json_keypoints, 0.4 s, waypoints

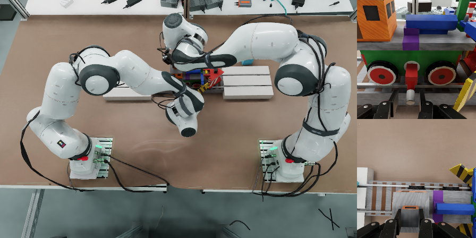R 420 52 218, 14 0 -99, 5 -100 1, 29. L 339 -8 66, 86 1 -50, 1 -100 0, 36. Camera -248 14 1157, 36 2 -93, 1 -100 -2
{"right": {"points": [402.2, 51.5, 336.7, 418.4, 76.1, 217.8, 420.6, 27.0, 218.1]}, "left": {"points": [235.3, -8.5, 126.0, 339.3, -35.7, 65.8, 338.8, 20.3, 65.6]}}

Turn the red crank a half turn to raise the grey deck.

{"right": {"points": [402.0, 51.6, 336.6, 418.4, 75.9, 217.7, 420.6, 27.2, 218.1]}, "left": {"points": [235.1, -10.3, 125.6, 339.4, -37.2, 66.0, 338.8, 18.7, 65.7]}}
